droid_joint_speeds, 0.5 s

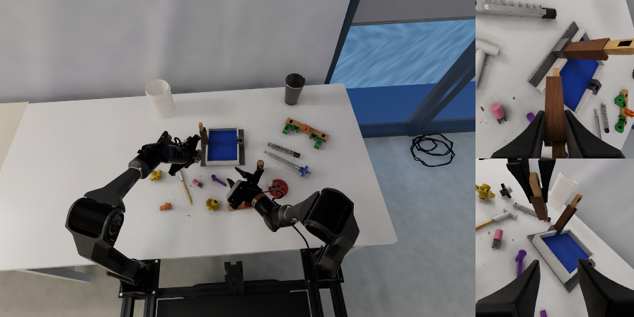R joints 56 100 -23 23 -56 -39, 289 -29 122, 80 53 -28, 59 -62 52, 41. L joints -21 95 -62 -23 31 -46, 372 110 129, 41 -35 -84, 55 -64 53, 21. Camera -124 -39 979, 49 0 -87, -5 -100 -3

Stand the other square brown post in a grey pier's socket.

[0.00, 0.00, 0.00, -0.02, 0.00, 0.01, 0.59, -0.21, 0.04, -0.16, -0.47, 0.41, 0.05, 1.00]
